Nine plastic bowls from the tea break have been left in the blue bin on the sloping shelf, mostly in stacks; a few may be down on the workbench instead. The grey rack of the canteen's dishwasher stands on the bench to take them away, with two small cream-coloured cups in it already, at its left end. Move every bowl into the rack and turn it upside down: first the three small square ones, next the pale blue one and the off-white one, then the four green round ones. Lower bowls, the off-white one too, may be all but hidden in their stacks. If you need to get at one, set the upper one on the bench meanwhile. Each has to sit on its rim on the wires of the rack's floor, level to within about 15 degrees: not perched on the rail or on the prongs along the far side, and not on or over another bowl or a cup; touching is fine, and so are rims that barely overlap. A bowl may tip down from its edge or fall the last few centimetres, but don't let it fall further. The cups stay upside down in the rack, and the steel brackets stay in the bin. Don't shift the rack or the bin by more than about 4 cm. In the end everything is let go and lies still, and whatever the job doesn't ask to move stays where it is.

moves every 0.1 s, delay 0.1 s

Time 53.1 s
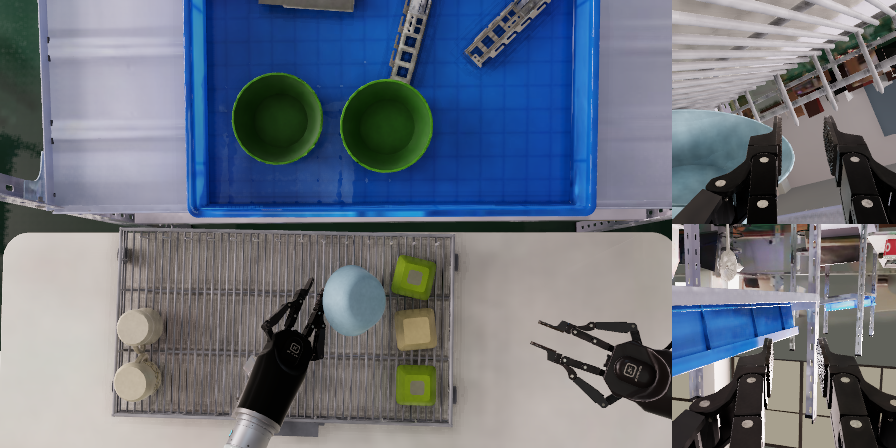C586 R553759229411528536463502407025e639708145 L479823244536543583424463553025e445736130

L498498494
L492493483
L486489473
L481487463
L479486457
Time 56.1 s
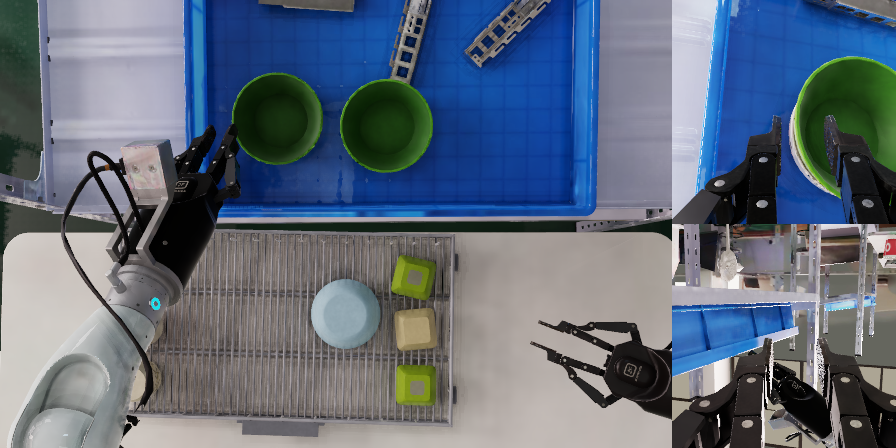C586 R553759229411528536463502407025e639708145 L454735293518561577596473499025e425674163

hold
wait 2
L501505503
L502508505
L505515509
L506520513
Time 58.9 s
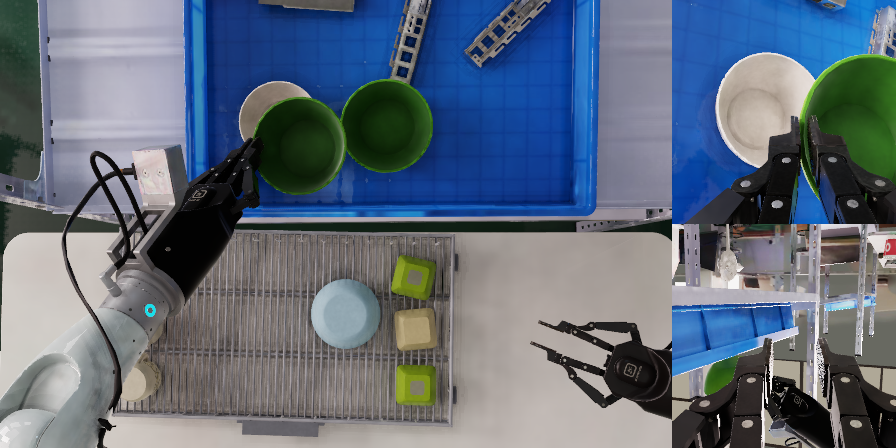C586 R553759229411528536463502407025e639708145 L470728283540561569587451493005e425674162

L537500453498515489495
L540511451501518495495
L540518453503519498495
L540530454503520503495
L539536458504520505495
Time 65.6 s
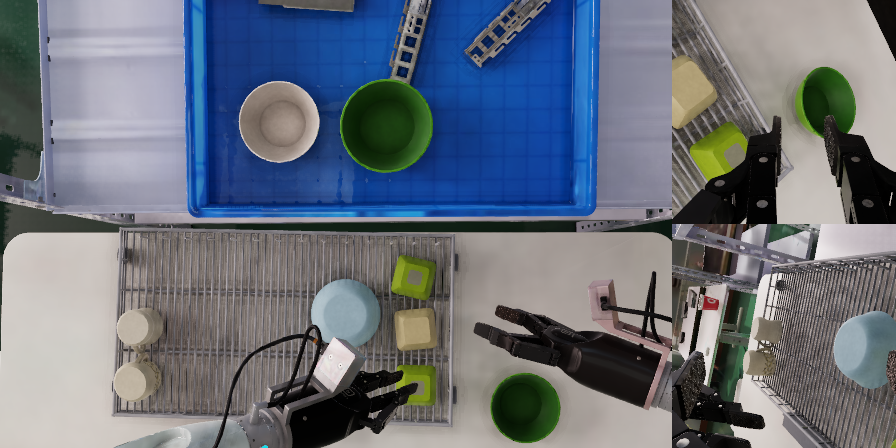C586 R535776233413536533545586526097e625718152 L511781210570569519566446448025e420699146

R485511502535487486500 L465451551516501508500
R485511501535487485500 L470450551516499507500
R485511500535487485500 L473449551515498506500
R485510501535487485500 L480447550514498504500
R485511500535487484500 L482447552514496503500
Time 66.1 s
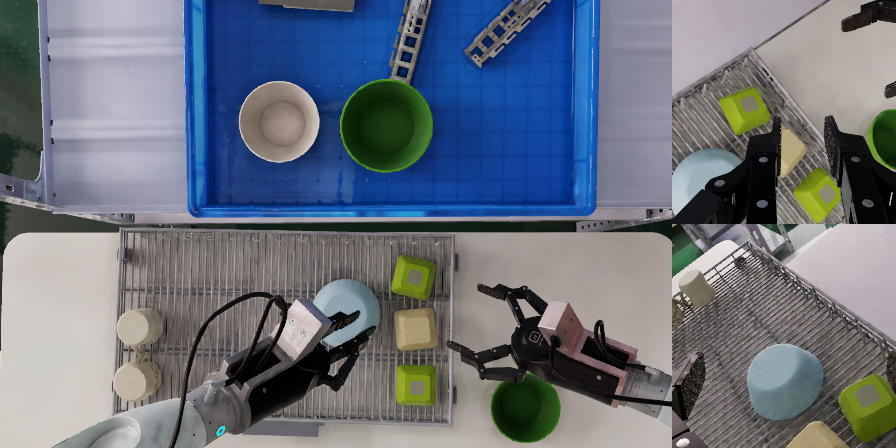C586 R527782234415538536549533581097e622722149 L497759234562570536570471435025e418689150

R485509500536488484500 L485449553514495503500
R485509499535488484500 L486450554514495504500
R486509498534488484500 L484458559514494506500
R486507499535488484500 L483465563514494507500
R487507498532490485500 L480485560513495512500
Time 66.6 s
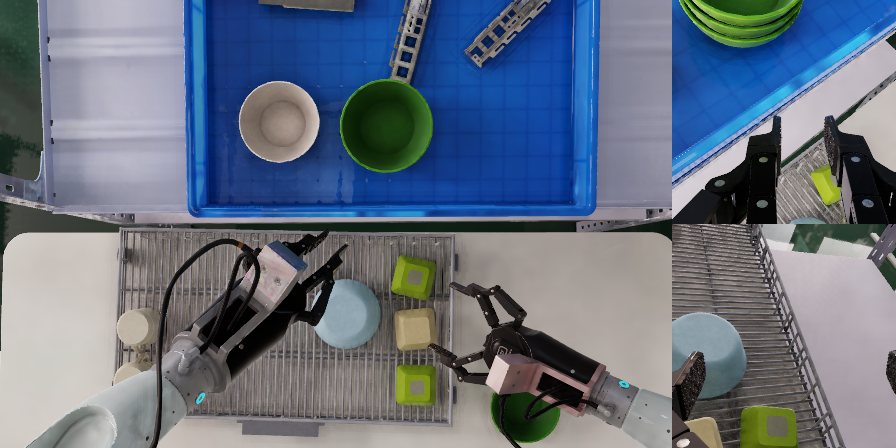C586 R519787234418539542522453586097e618729142 L487737265550563559579495438025e422683157

R488506497529492486500 L477501558512496517500
R491504498523494488500 L482512544509499517500e519506522
R492504498518495491500 L487516533506500515500e517508518
R495502500512497494500 L496517519502500508500
R497502499506499497500e501501497 L502515510
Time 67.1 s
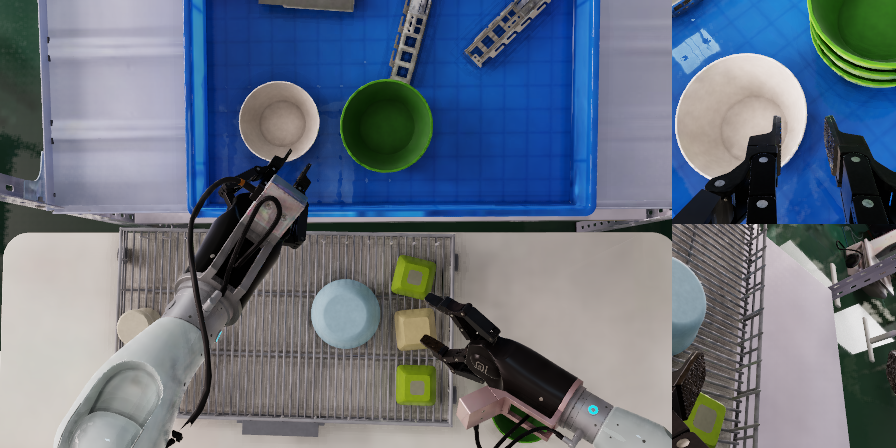C586 R515789233421538548501423563097e616733136 L477741285531564570578525443025e428683165

R499500501504499498500 L501507505
L499504501
hold
hold
hold
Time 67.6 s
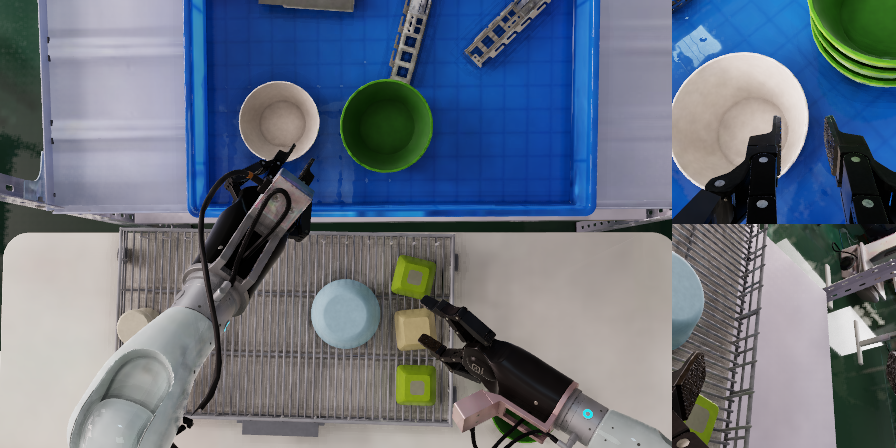C586 R514789233421538549499420560097e616734136 L477743287531564570578526442025e430685167

L501505504
L503509506
L507516510
L507521513
L507519510
L506514507
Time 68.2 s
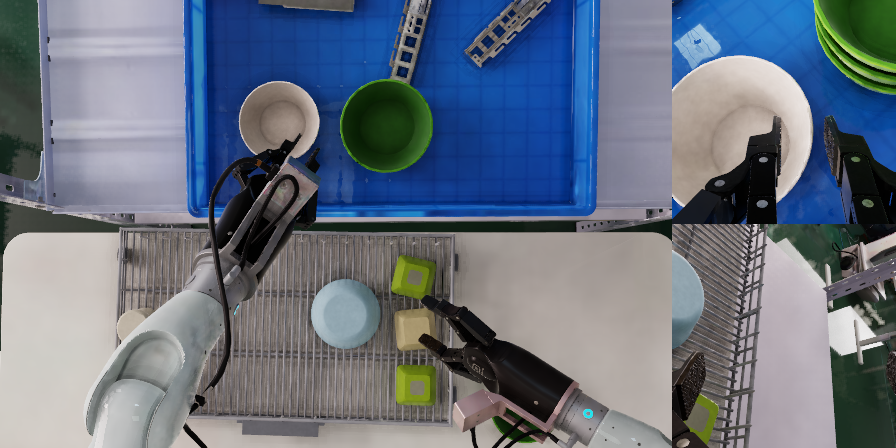C586 R514789233421538549499420560097e616734136 L479749291531564570578526443025e434687169

L504507504500500500475
L502503501500500500475
L500501500500500500485
L500500500500500500495
L500500500500500500495
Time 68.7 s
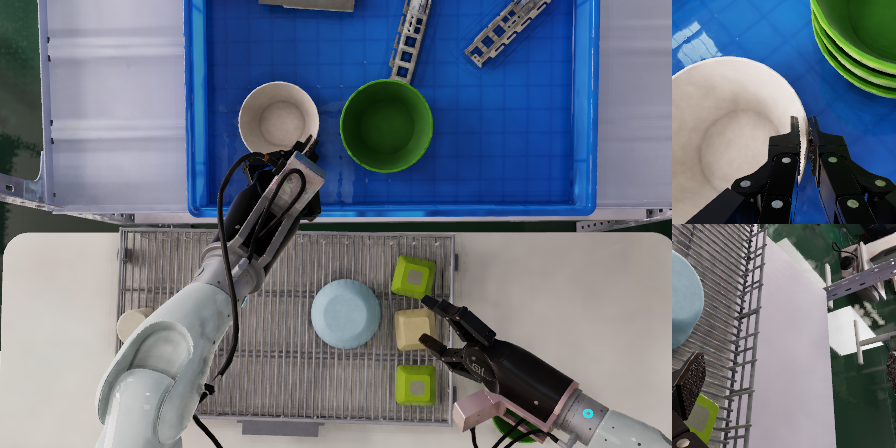C586 R514789233421538549499420560097e616734136 L480752293531564570578526443006e436688170

L500500500500500500495
L500494499
L500488499
L495475495
L488464491500499499495
L483452481499497495495
L481444472498495492495
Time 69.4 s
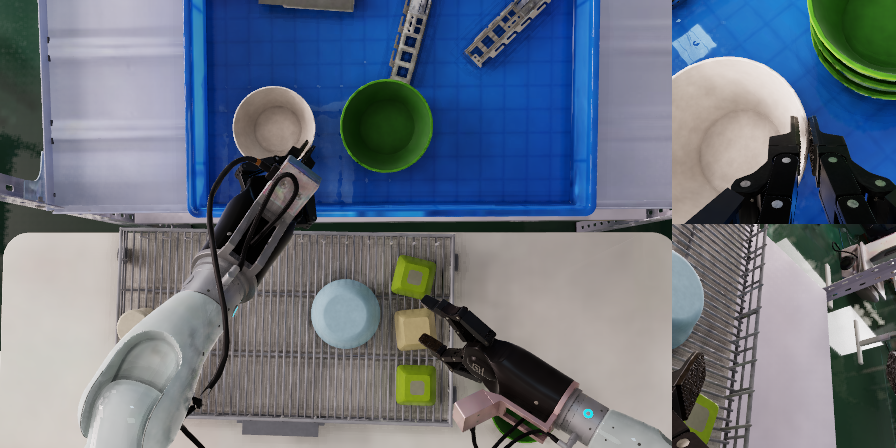C586 R514789233421538549499420560097e616734136 L479743288532565569579522443006e433684169

L484443462496493487495
L491447454494492483495
L499461446489489479495
L505472441484486476495
L510497443478482473495
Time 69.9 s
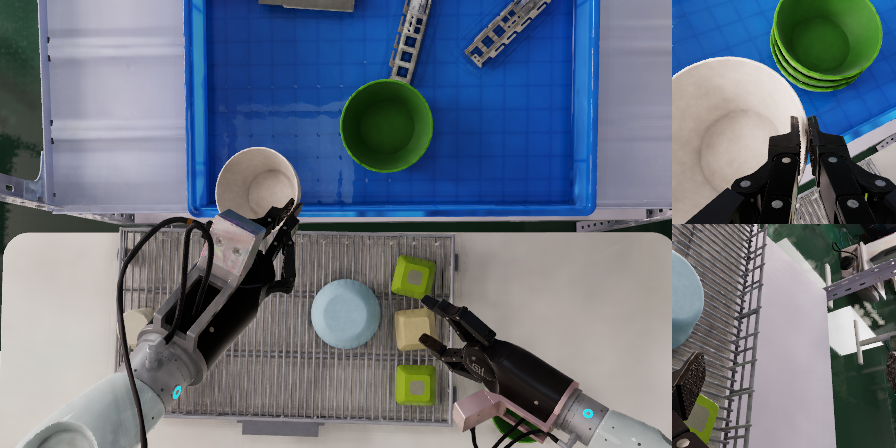C586 R514789233421538549499420560097e616734136 L479722265542565563589486456006e421676157

L511515449473478471495
L510541461470478473495
L509556472470478474495
L508568484473479476495
L507572492476481479495
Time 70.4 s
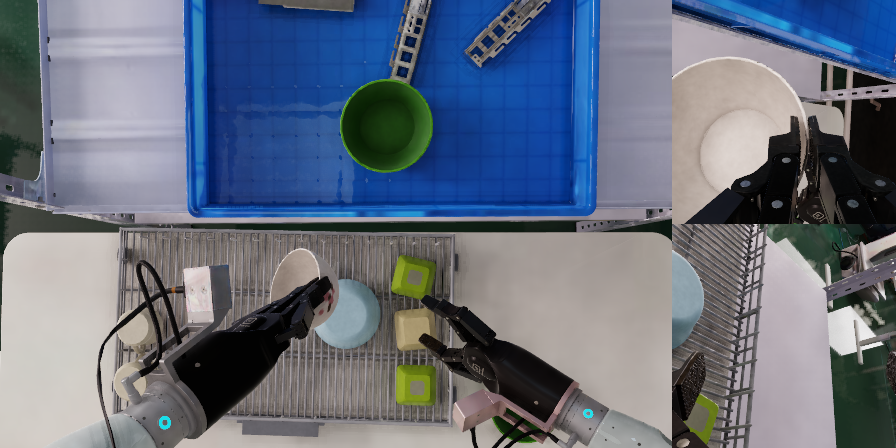C586 R514789233421538549499420560097e616734136 L487738244556568547571431516006e417681150

L509574498479482481495
L515573501481483482495
L519571502482483482495
L522569502482482482495
L522557501484484484495
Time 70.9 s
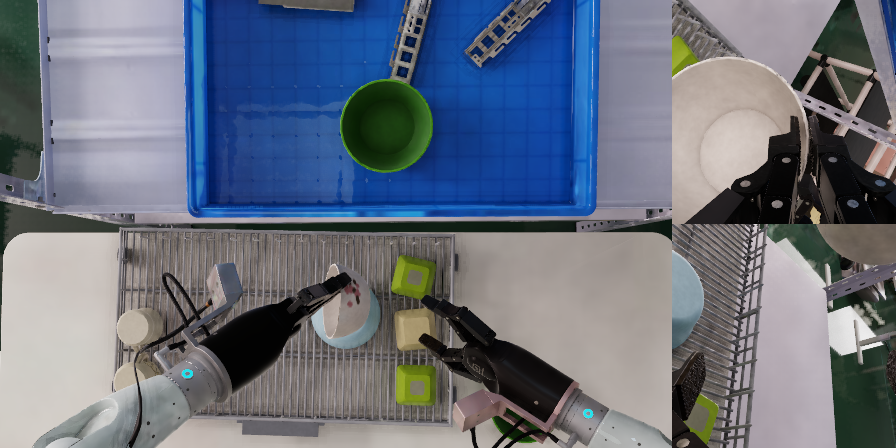C586 R514789233421538549499420560097e616734136 L493768246562564544538425555006e421695150

L522547500486487487495
L516529501489491491495
L512517501493494494495
L507506502497497497495
L503503500
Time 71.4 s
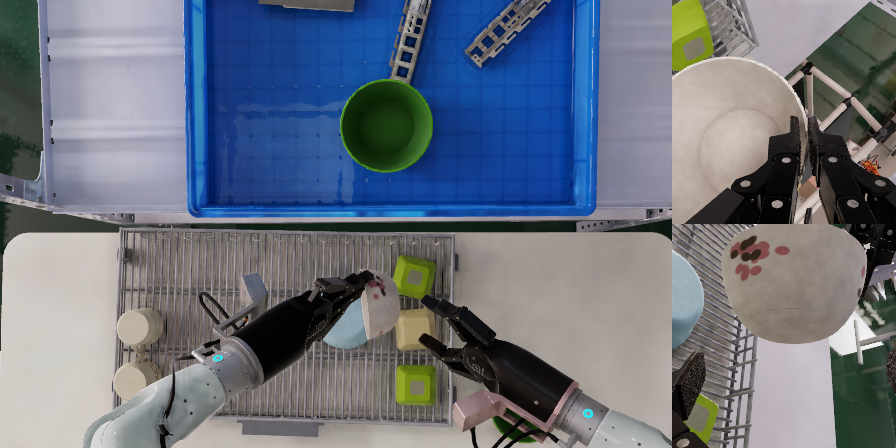C586 R514789233421538549499420560097e616734136 L501785246565562543514434573006e427706152

L500500501
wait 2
R496502501
R492504503
R482506507500499502500
R475508510
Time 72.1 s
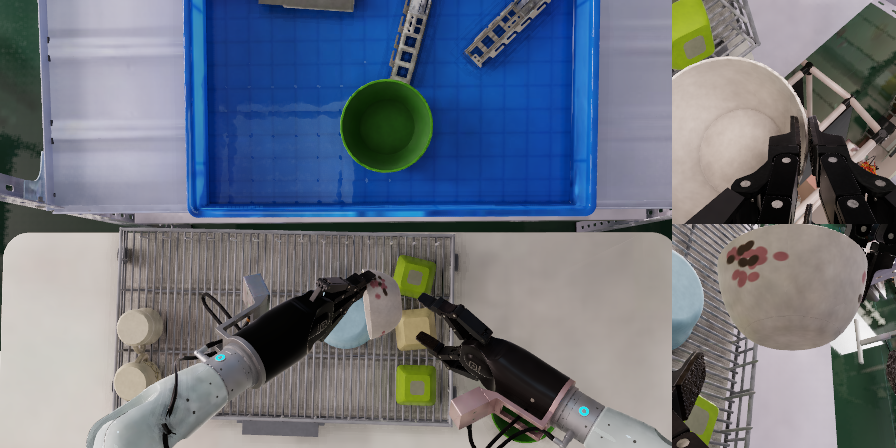C586 R513791234421538549498420559097e613734137 L501786246565562543514434574006e427706152

R473506509499499503500
R476505508
R484504506
R489501503
R495500501499500502460e499496507
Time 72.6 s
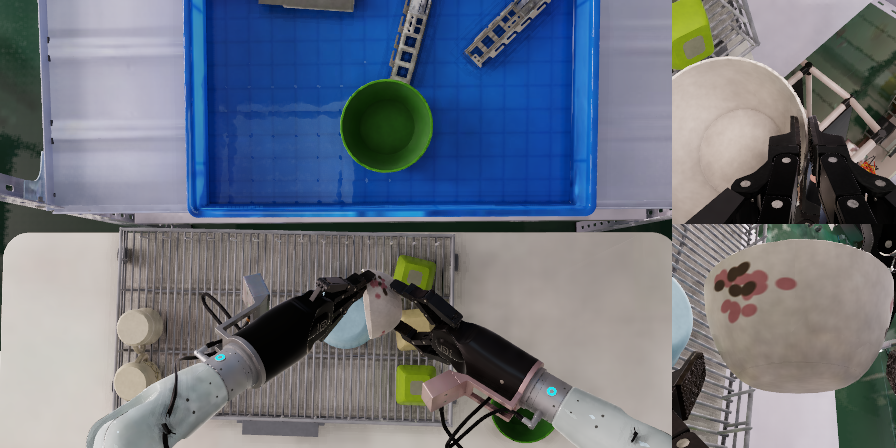C586 R503795239420536548499420560097e602735144 L501786247565562543514434574006e427706152

R496499500500499502460e502496506
R499500500499500500460
R500500500499500500460
R500500500501500500460
hold
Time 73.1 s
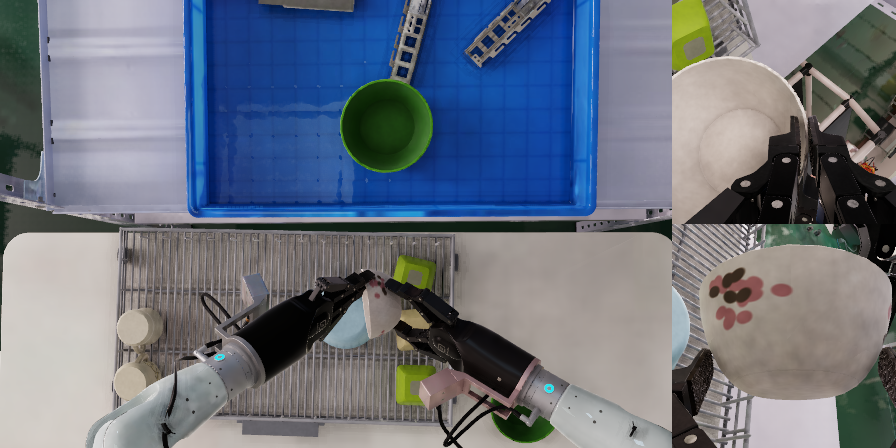C586 R502795239419535548500420560090e602734145 L501786247565562544514434574006e427706152

hold
hold
hold
L500500500500500500521
L499500500500500500521
L499501500500500500517
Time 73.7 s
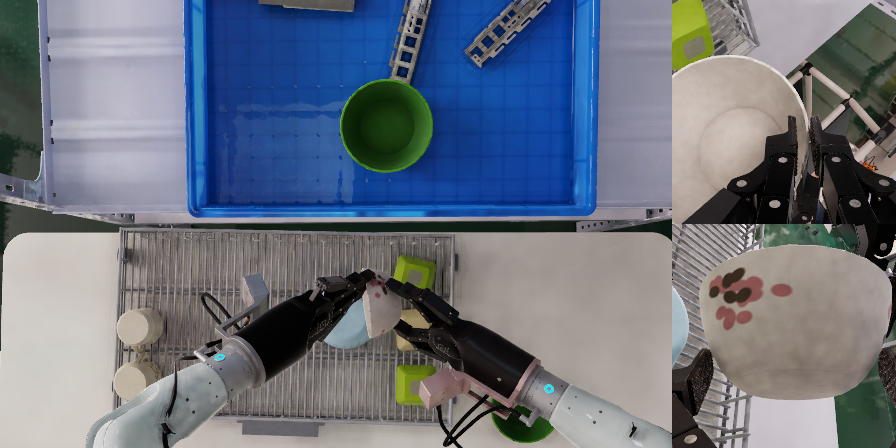C586 R502795239420535548500420560090e602734145 L501786246565562543514434574015e427706152

L498501501500500500505
R505500500 L493498499
R512501501 L488495497
R514503499504496496490 L476490494
R512504497508493492490 L470486490
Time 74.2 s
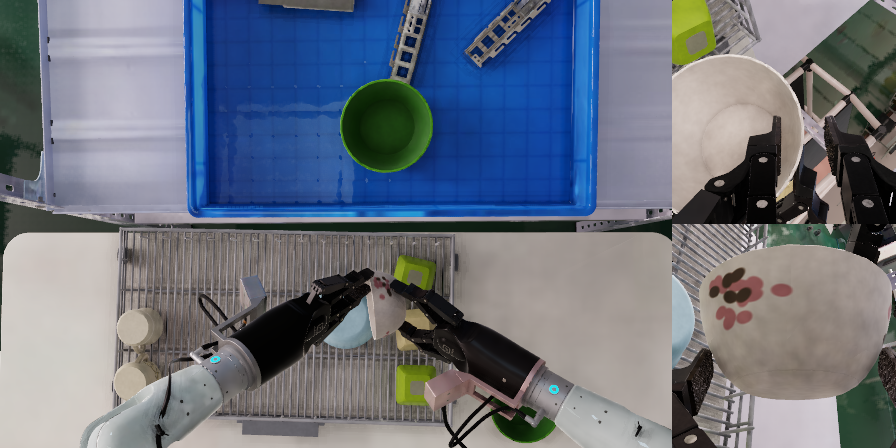C586 R505796239419536547498419559090e603734145 L499784245566562543514434574025e426705151

R502508487516486485490 L473479496506502504500
R495512478522480479490 L481472501511506506500
R491512472527475475490e518487510 L487457509520511511500
R491513469532472474490e519485511 L489445515528514515500
R490516464533470475490 L490436520532514517500
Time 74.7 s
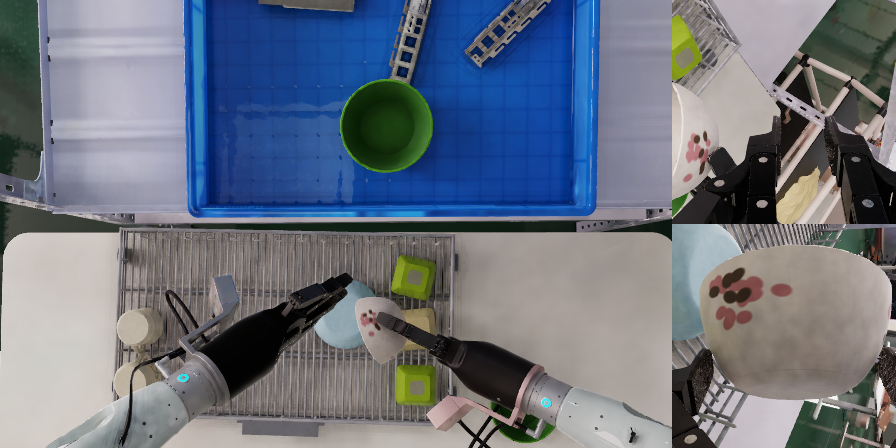C586 R503801228420549535455413519090e609730149 L492768245566559548531422554025e420699146

R488519460533469476490 L488437521532512518500
R486520462534468478490 L490439529533511519500
R485521465534467479490 L491443536534509519500
R485519472535466480490 L494457549534507521500
R484515478536465482490 L495473559533504523500
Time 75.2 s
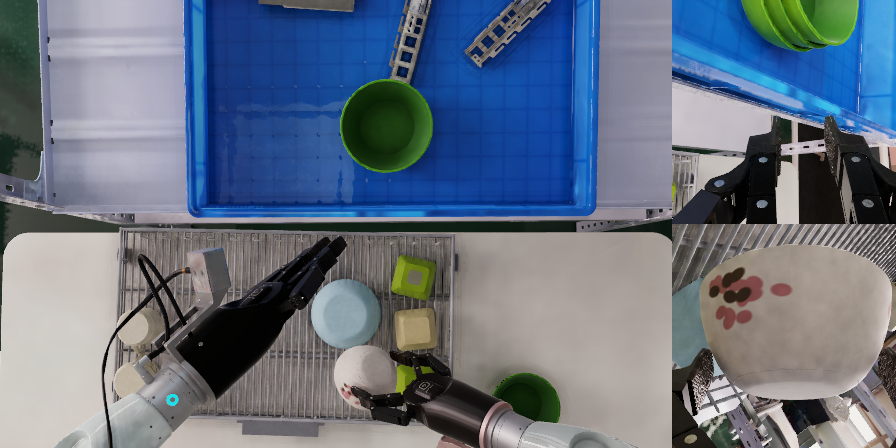C586 R494812207428566524439458433090e610726153 L487736264559543569568427487025e418696143

R488516486532469484490 L502489563530503525500
R490517491528472486490 L502498564528501526500
R494523497516484492490 L506504553522500521500
R498529501505496498490 L508507544516499516500
R500524500 L507511528508499509500
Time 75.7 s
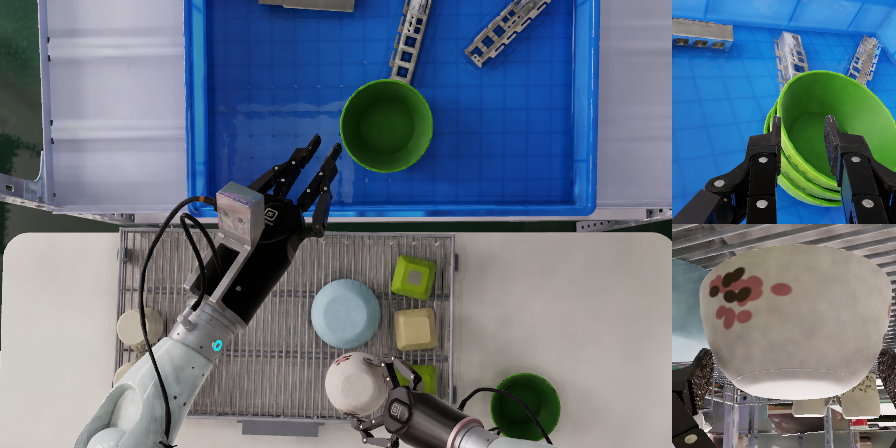C586 R490824203433571524467500406090e603726156 L488734293546528584588476460025e427704153

R499515500 L507510516502499502500
R498505501 L502506507
L498502504
R500498502 L496501502
R500499502 L496501502
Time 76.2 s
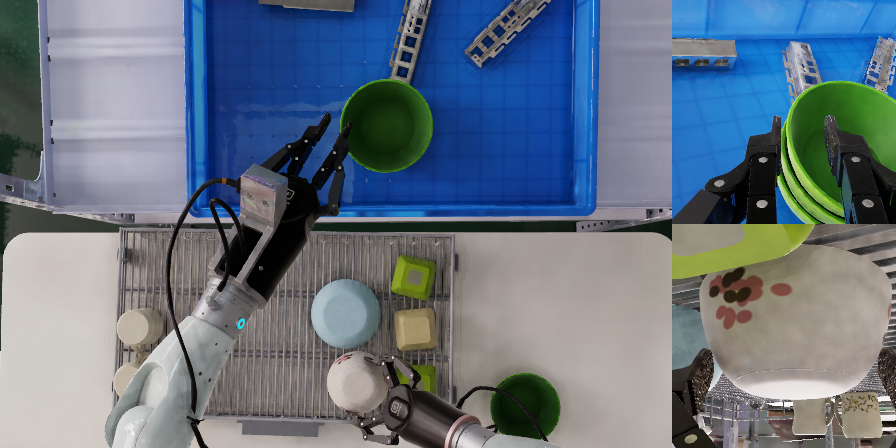C586 R490828202433571523466499406090e601727156 L490736296545527585589478460025e432708157

R500499502 L496501501
R501499502 L496501501
L497501501
L497501501
hold
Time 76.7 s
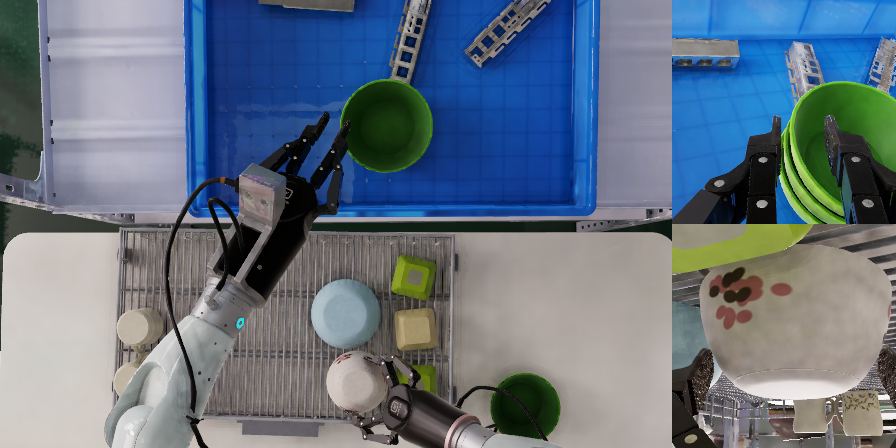C586 R490827203433570524466499406090e601727156 L490736296545528585589478460025e432708157

hold
hold
hold
R499500500500500500514 L502503503
R499501499500500500508 L504506507
R500501499500500500507 L510510512
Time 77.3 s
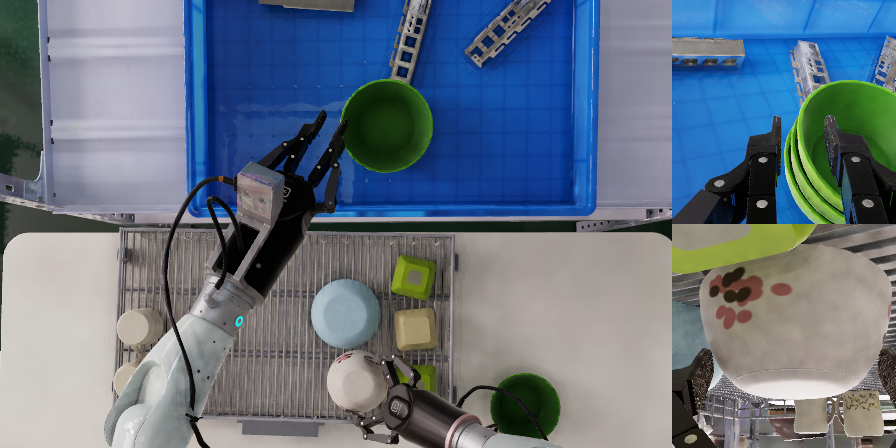C586 R490827203433570524466499406092e601727156 L489737297544528585589479461025e433708157

L513514516
L513512512
L512508508
L508502504500500499474
L505500502500500499474
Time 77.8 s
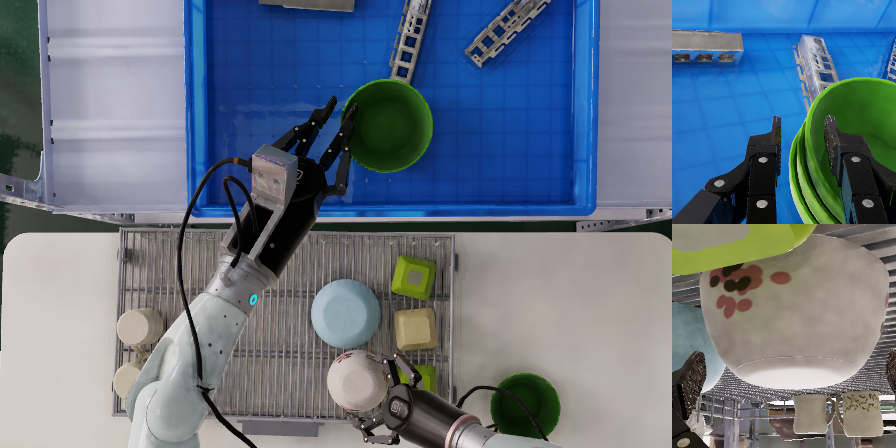C586 R490828203433570524466499406097e601727156 L492742303544528585589478461020e440711162

L503500500500501500485
L503500500500500500495
L501499500500500500495
L502499499501501500495
hold
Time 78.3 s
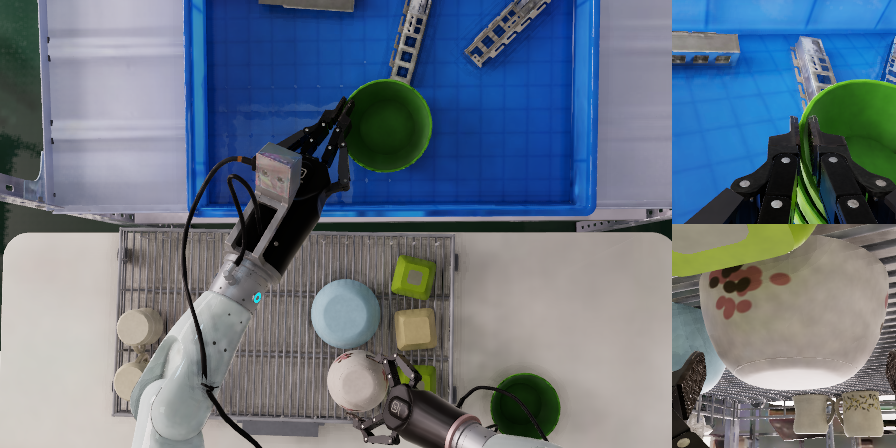C586 R490828203433570524466499406097e601727156 L493742303544527585589479460006e440711163

L500503500
L502502500
hold
hold
hold
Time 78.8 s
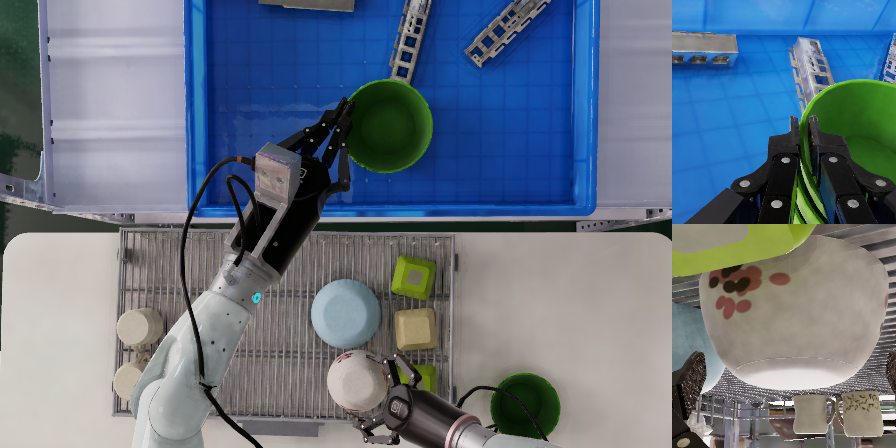C586 R490828203433570524466499406097e601727156 L493742303545527585589478460006e441711163

hold
hold
R500498500 L500494499
R500496500 L499488498
R500491499 L498476497
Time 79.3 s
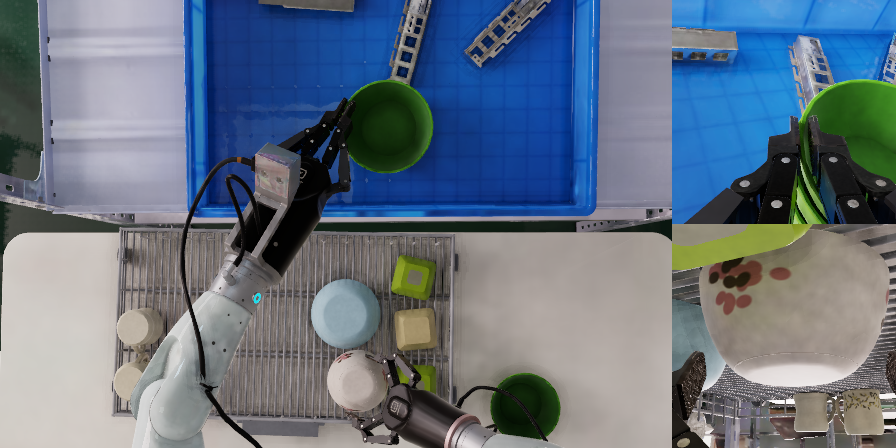C586 R490827203433570524466499406097e601727156 L494742303545527585589477461006e440711162

R502488499 L495467497
R502483500 L493471488499500495495
R503481500 L492480479497499488495
R507483503498503500500 L490494461491498476495
R511486507495506501500 L489504447486498468495
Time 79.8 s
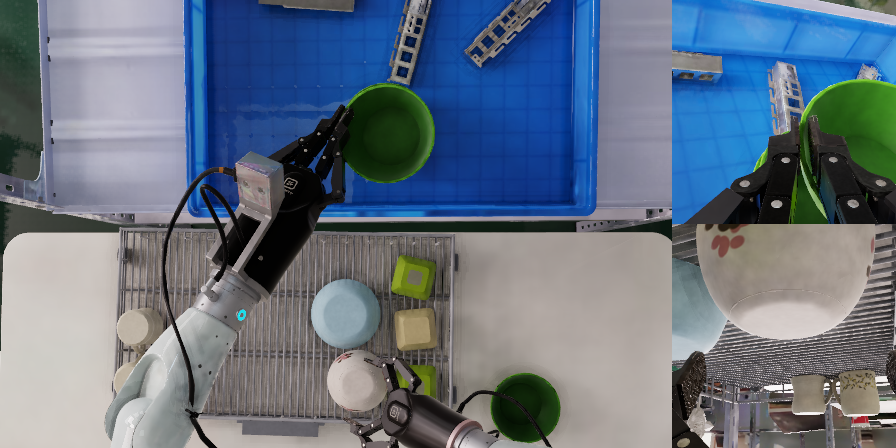C586 R490819202433570524465498406097e605727155 L493730296548524584584461463006e432707157

R519490510490511502500 L485514438482498465495
R524490512486515504500 L486519433479498463495
R530490515483519506500 L488526432478498464495
R534489517480522507500 L490533432477499467495
R537486518480523507500 L491544436476498469495
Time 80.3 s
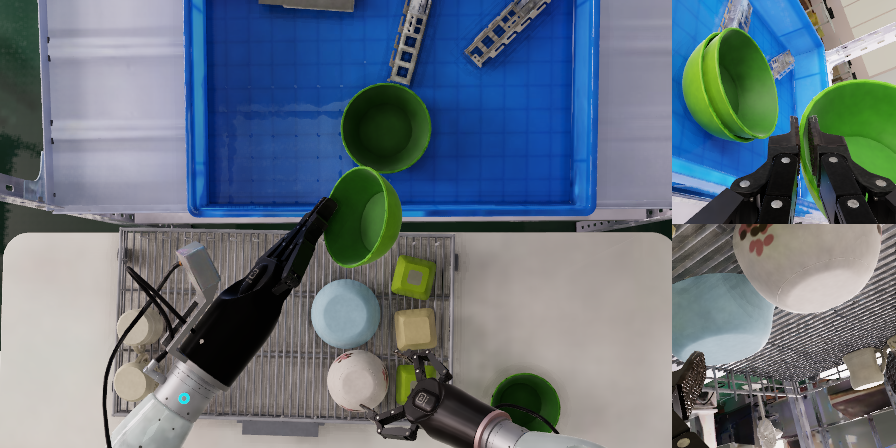C586 R501813208433570525443473422097e613724154 L488731267559514580538408488006e423714132

R537484519480524508500 L491549440476497470495
R537484518481522507500 L492556445476495472495
R537483517482521507500e524484499 L490561450475492473495
R537481517483520507500 L491564457473490471495
R538482517484519506500 L491566462471488469495
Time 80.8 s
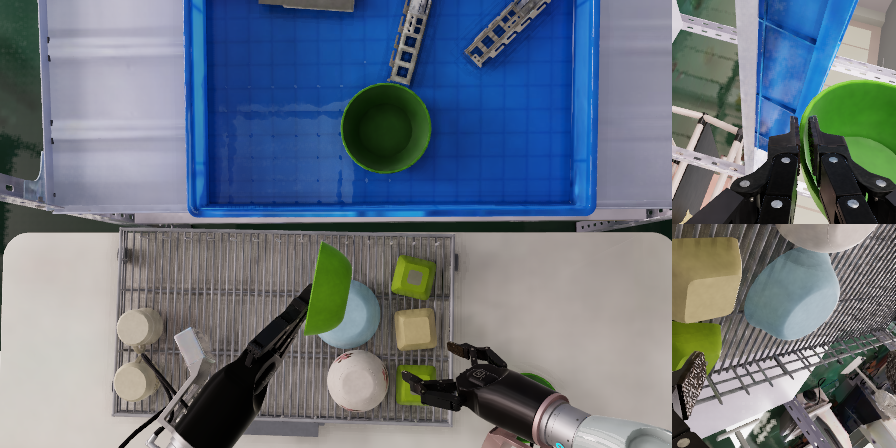C586 R519805217433569528426442466097e625718152 L482753241558516580484406530006e422718111

R539483516485519505500 L490565474471485467495
R539483515486519505500 L490565483470483466495
R538483514486519506500 L491562495471481466495
R538482514486519506500 L492558504472481467495
R537483514487519506500 L493555514474480467495e508511519
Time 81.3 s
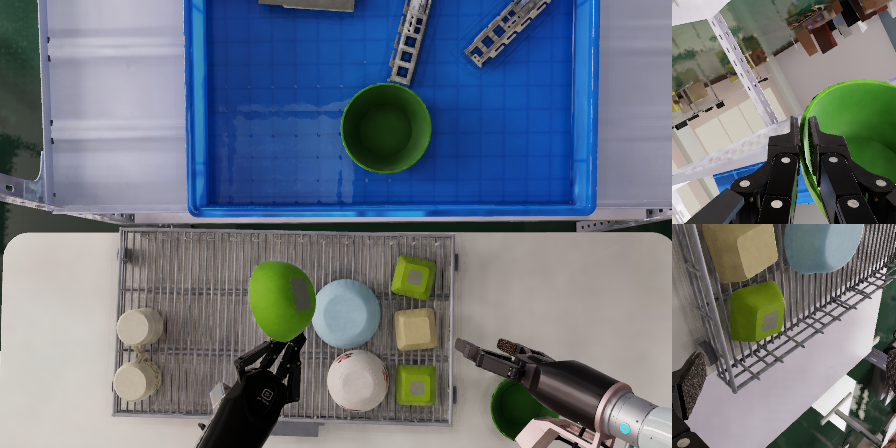C586 R539796224436570532429430511097e635710149 L476785233547529584426461555006e428724105

R535483514488518506500 L492551522475479468495
R530485511489515505500 L493546527478480471495
R526486510491514505500 L492540530482481476495
R520489507493511504500 L495531524490488486495
R517492505494508503500 L499524515497495494495
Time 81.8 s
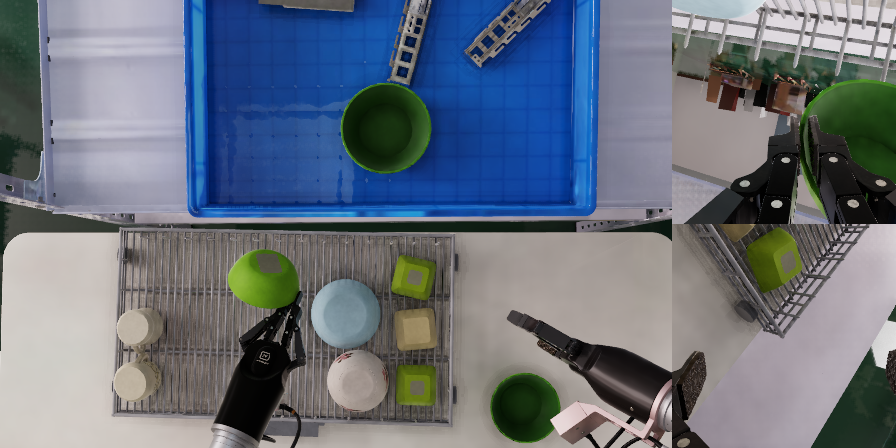C586 R555789230439570537446429545097e641704146 L470813243534545583407526524006e434730118

R511494504496505502500 L502520508
R508496503498503501500 L504518505
R503498501 L505511504
R502499500 L504506503
L504500502
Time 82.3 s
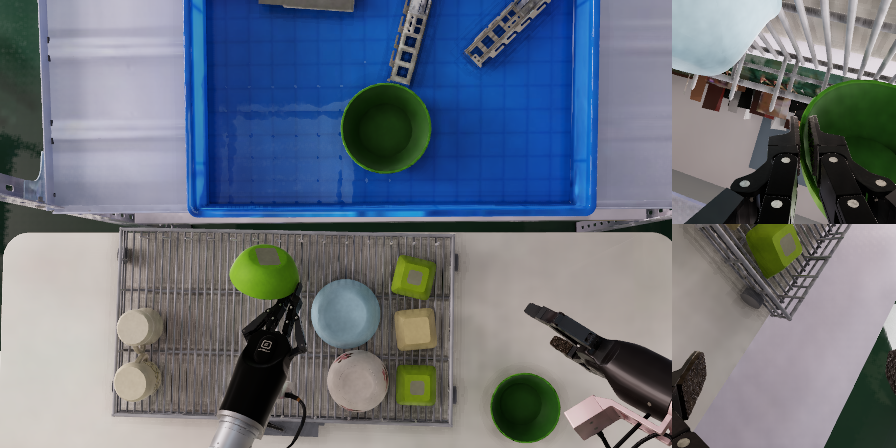C586 R558787231439570537450430551097e643702145 L470821245533544583407529522006e441734125

L503499501
L503498501
L503498501
L503498501
L503498501
L503498501
L502498501
L501499501
